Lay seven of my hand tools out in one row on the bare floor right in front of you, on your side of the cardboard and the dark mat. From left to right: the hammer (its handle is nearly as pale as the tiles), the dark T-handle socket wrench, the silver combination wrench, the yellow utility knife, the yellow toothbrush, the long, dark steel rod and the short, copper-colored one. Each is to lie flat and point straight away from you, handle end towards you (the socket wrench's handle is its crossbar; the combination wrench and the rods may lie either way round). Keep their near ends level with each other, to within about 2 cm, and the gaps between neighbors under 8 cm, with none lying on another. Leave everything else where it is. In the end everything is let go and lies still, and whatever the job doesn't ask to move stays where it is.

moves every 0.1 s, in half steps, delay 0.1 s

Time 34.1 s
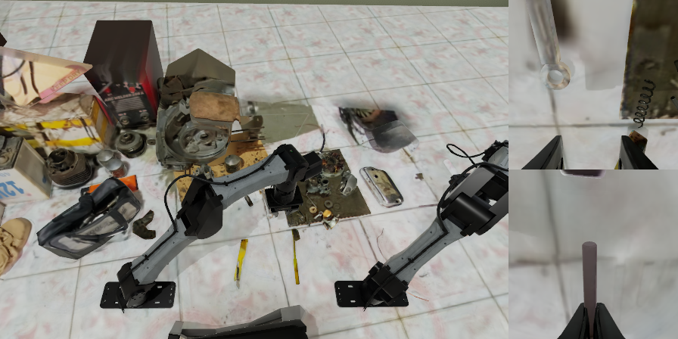C556 R664701360500600502513502401007 L523708353499600491598503520037

R311468499491462512494 L448458581518494499500
R298476514497454507494 L463456565515498495500
R314480518504450501494 L478456543513502494500
R325484518508448501494 L489456528513502494500
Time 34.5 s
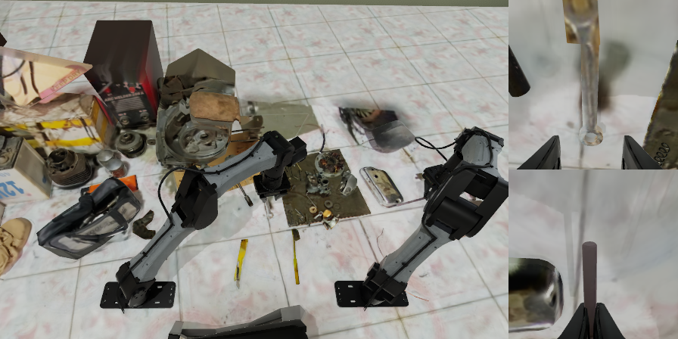C556 R633698361496600494537496407007 L517708362498600494597504525038

R328488509511444500494 L494458519511502494500
R330490501510442502494 L496460516510502496500
R331492482510438502494 L496460516510502496500
R332492467509438504494 L496460516510502496500
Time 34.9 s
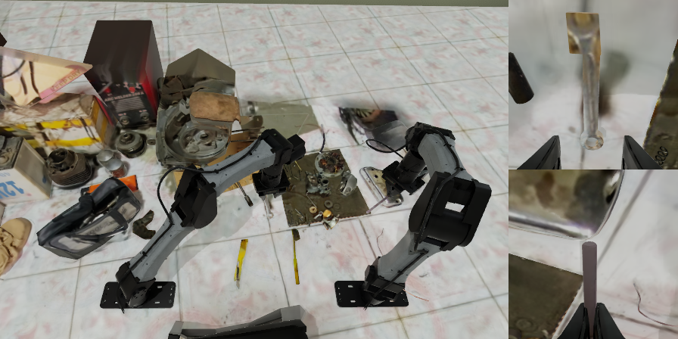C556 R604697361498600494567497426007 L517707363498600495597503524038

R339494444509438504494 L493462512509502495500
R343494428509438504494 L493464512508502497500
R352496413509440506494 L493464512508502497500
R358498402507442505494 L493464512508502497500
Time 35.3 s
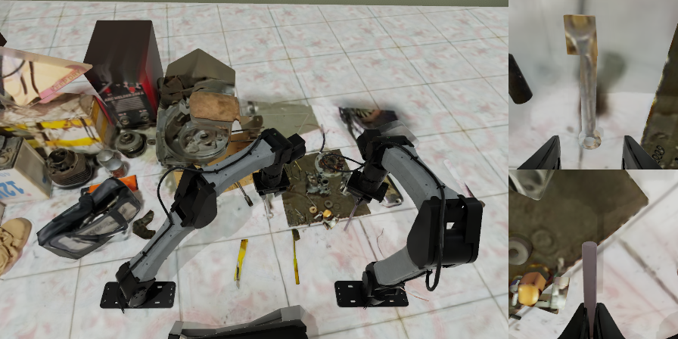C556 R577697350500600497590498457007 L517707363499600496597502524038

R367514397505448504494 L491466512508502497500
R371526392503452503494 L491466512508502497500
R388560403501460503494 L492468510508502497500
R399584419502468505494 L492468510508502497500
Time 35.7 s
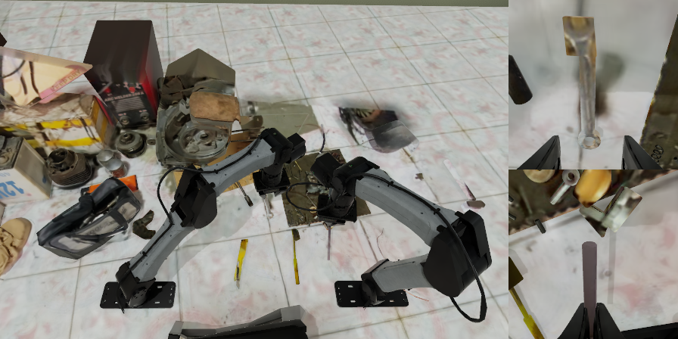C556 R555700332502600497600498491007 L517707363498600496597502524038

R432600453504480506494 L492468510506502496500
R452602479505488509494 L492468510506500496500
R470582501507496509494 L493468508506500496500
R475562509506498511494 L493468508506500496500
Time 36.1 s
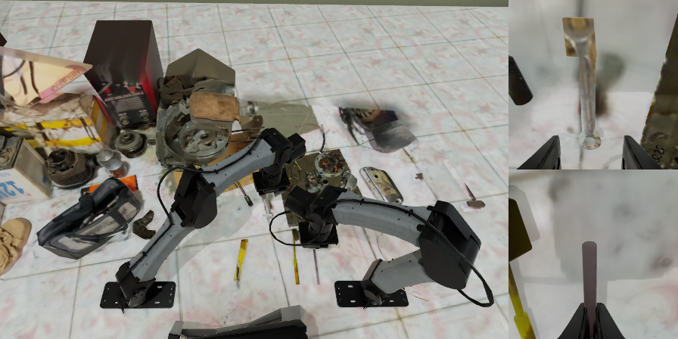C556 R550716324504600496600496501007 L517707363498600496597502523038

R479544509505498509494 L492468510506500496500
R488538504500498504494 L492468510506500496500
R494526498 L493468508506500496500
R495520496 L493468508506500496500
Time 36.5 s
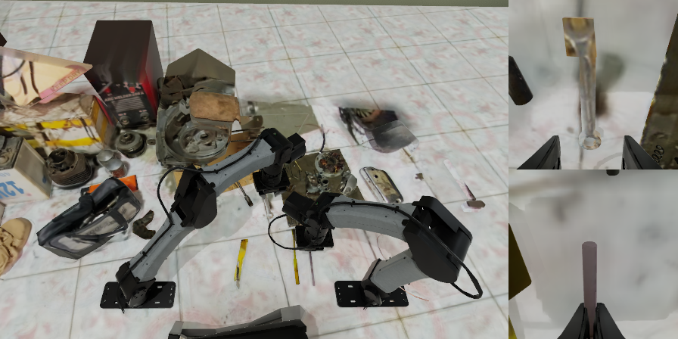C556 R548720325503600497600497501007 L517707363498600496597502523038

R498520495 L492468510506500496500
R498520495 L493468508506500496500
R498520495 L493468508506500496500
R498520495 L492468510506500496500
R498520495 L492468510506500496500
R498520495 L493468508506500496500
R498520495 L493468508506500496500
R498520495 L492468510506500496500
R498520495 L492468510506500496500
R498520495 L493468508506500496500
R498520495 L493468508506500496500
R498520495 L492468510506500496500
R498520495 L493468508506500496500
R498520495 L493468508506500496500
R498520495 L493468508506500496500
R498520495 L493468508506500496500
R498520495 L492468510506500496500
R498520495 L493472508506500496500
R498520495 L493480506
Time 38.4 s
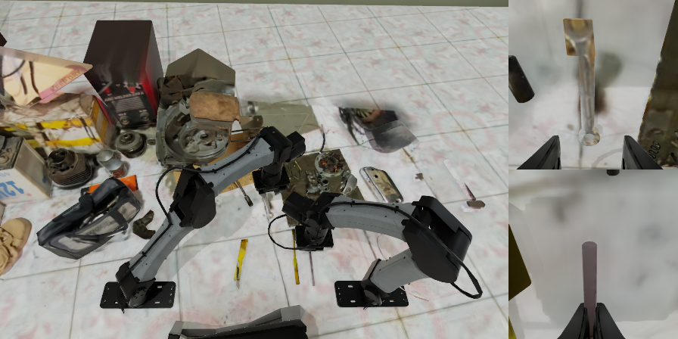C556 R548720325503600497600497501007 L517704364500600498597500524038

R498520495 L494492504
R498520495 L497498503
R498520495 L497500503
R498520495 L497500503
R492510499502498505508 L498520506496500500500
R488500502506498511500 L499542508489500500500
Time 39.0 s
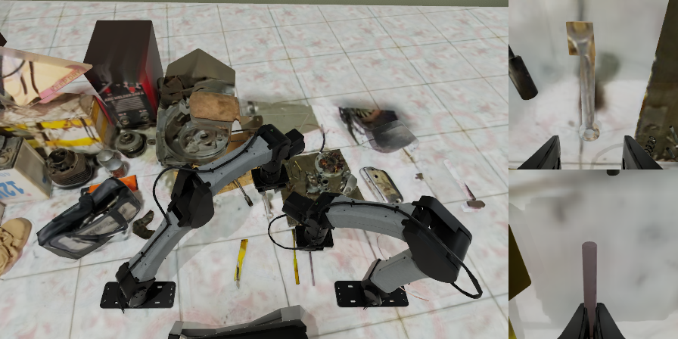C556 R548720325503600497600497501007 L516703364501600499597500524038

R488496502506498511518 L501566509484500498505
R489494500505498509518 L505590509478500496505
R494468498503498508511 L506598500481502499500
R495446496502498505500 L509592495485502500500
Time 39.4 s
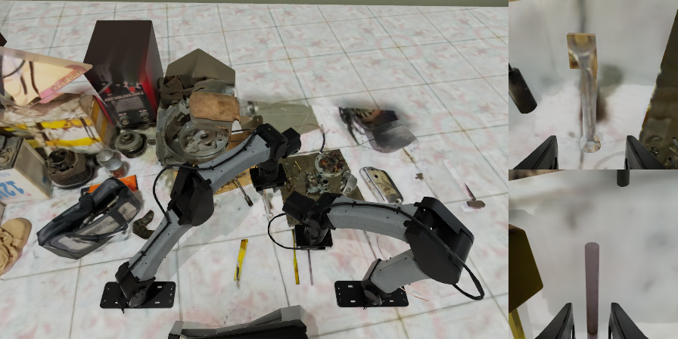C556 R547720326500600500600500501024 L515709366502600494597500524041

R523420518502506505500 L510574491490502498500
R551408540500512504500 L513562494494502498500
R597430565497522501500 L513556494
R622454573494524498500 L513548494
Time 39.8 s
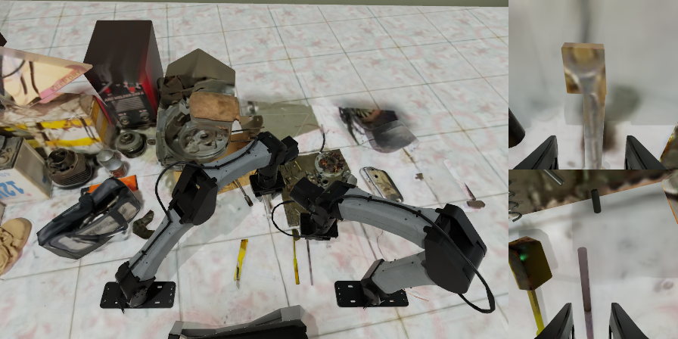C556 R553707334497600503599504490024 L515716366501600491597501524041

R629478576493524497507 L509548493
R623486580494522500507 L506548491493502501500
R620492583495524502507 L505542493493500501500
R621496585499528504500 L505542493492500503500
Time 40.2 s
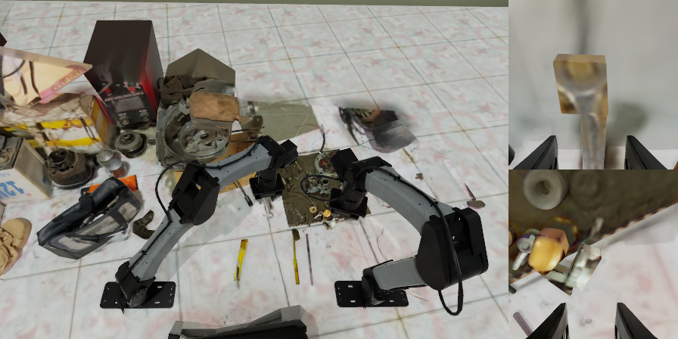C556 R576705349500600500594500466032 L515719366501600491597501524042

R628496573500532504505 L504548491490502503500
R633496562500534504500 L502554490490502504500
R639496541503538503505 L502554490490502504500
R644496523503540503500 L503552488490502504500
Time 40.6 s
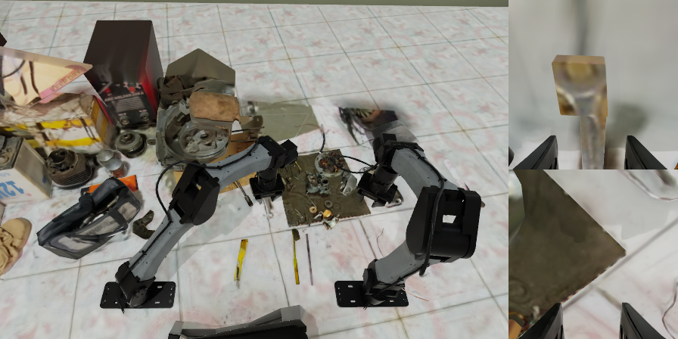C556 R601705360500600499581500442038 L515720366501600491597502524042

R644498495503540503506 L504552489490500504500
R644498478503540503500 L504552489490500504500
R638498456501538503506 L502552490490500504500
R633498443501538503500 L502552490490500504500
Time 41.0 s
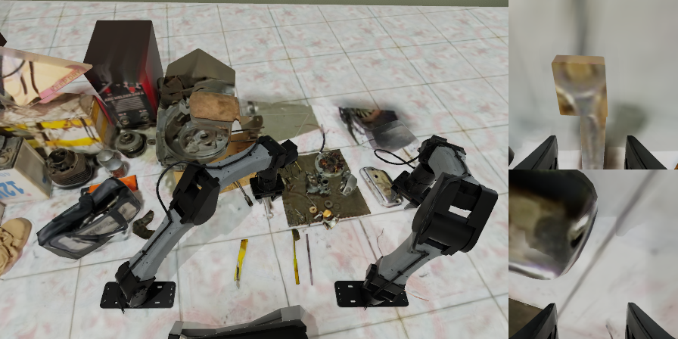C556 R627705357499600499561500421045 L515719366500600491597502524042

R628500433501536503505 L503554488490500504500
R629504427502534501500 L504552489490502503500
R625512430502528501500 L504552489490502503500
R622520433502524501500 L503554488490500504500
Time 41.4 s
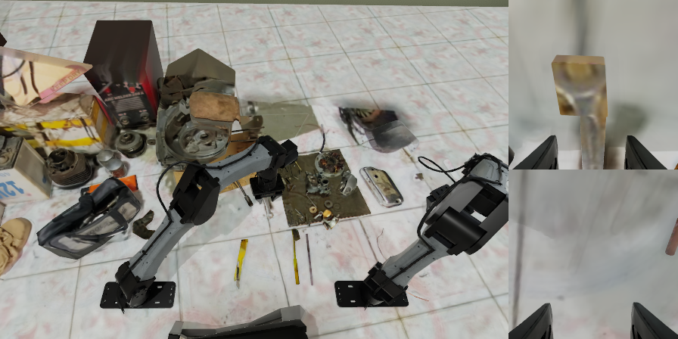C556 R651706344499600499538500407049 L515719366500600491597502524042

R598536449503514499500 L504552489490500503500
R579550465503508499500 L504552489490500503500
R545556486 L503554488490500504500
R526558504504496495500 L503554488490500504500
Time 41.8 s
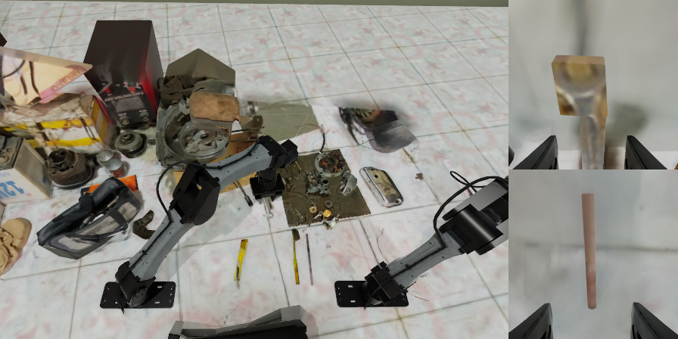C556 R664713334496600498527499404049 L515719366500600491597502524042

R513548510505494493500 L504552489490500503500
R505544509504496495500 L504552489490500503500
R504540506 L504552489490500503500
R502538505503496499500 L504552489490500504500
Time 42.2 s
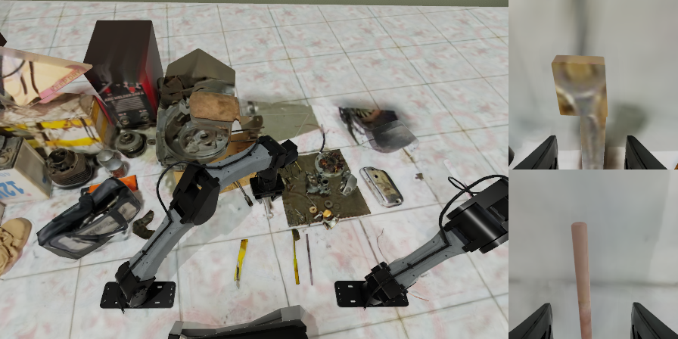C556 R666719335498600499527500404049 L515719366500600491597502524042

R497536503501496503500 L503552488490500504500
R493534501500496504500 L504552489490500503500
R489538500499496508500 L504552489492500503500
R487546499496496509500 L504552489492500503500
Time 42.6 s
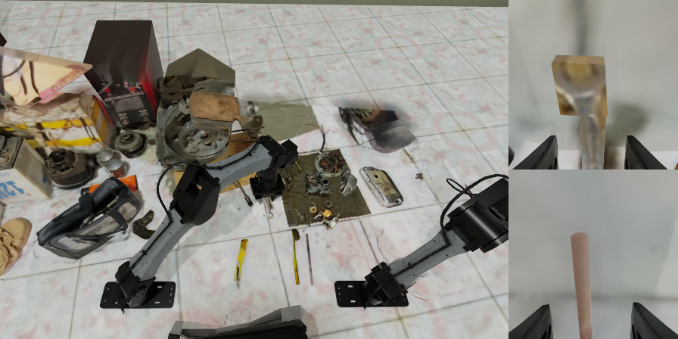C556 R666720335498600499528500404049 L515719366500600491597502524042

R487544499496496509500 L503552488490500504500
R487544499496496509500 L500554489490500504500
R486544497496496509500 L500552489490500504500
R486544497496496509500 L502552490492500503500
R486544497497496507500 L504552489492500503500
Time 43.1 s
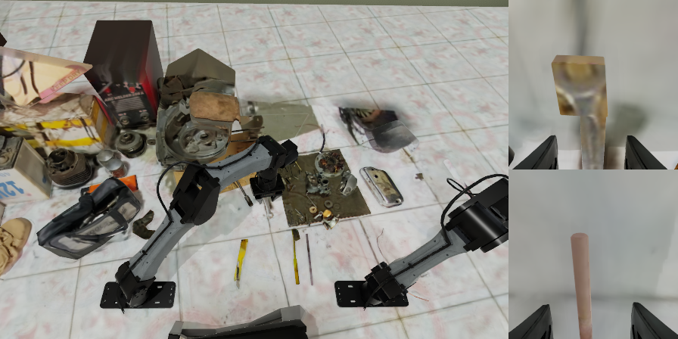C556 R666720335498600499528500404049 L515719366500600491597502524042

R486544497499496508500 L503554488490500503500
R486544497497496507500 L501554487490500504500
R486544498497496507500 L501552487490500504500
R486544498497496507500 L501552487490500504500
R486544497497496507500 L503552488490500504500
R486544497497496507500 L506536491494500500495
R486544497497496507500 L510518496497500497494
R486544497499496508500 L509520495497500497485
R486544497497496507500 L507522494496500499488
R486544498497498507500 L504522491496500500483
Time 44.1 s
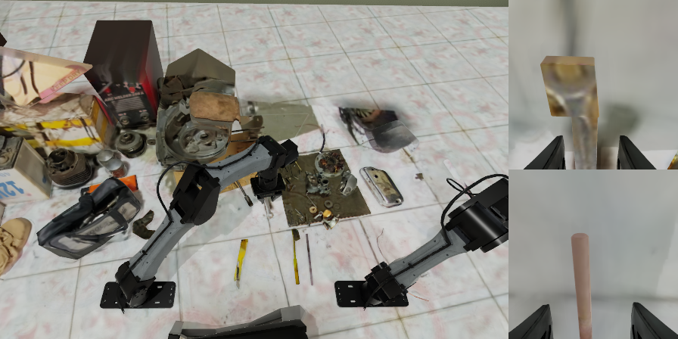C556 R666720335498600499528500404049 L516720366503600491597500524028

R486544498497498507500 L499522491495500502488
R486544497497498507500 L499522491495500502476
R486544497497496507500 L497524490494500504481
R486544497497496507500 L495486496494500504489
